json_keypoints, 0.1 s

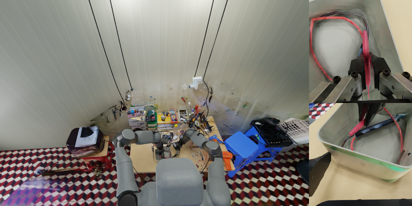R 468 -51 31, -37 73 -57, 89 45 0, 100. L 434 7 35, -20 -19 -96, -97 21 16, 7. Camera -112 66 1334, 70 0 -71, -3 -100 -3
{"right": {"points": [512.1, -139.2, 99.5, 413.9, -78.3, 31.1, 521.6, -24.4, 30.6]}, "left": {"points": [457.9, 29.6, 150.3, 421.2, 9.7, 37.0, 447.7, 4.0, 32.7]}}

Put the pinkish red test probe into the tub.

{"right": {"points": [512.2, -139.2, 99.5, 414.0, -78.3, 31.2, 521.7, -24.5, 30.5]}, "left": {"points": [457.9, 29.6, 150.3, 424.8, 8.9, 36.4, 444.1, 4.7, 33.3]}}
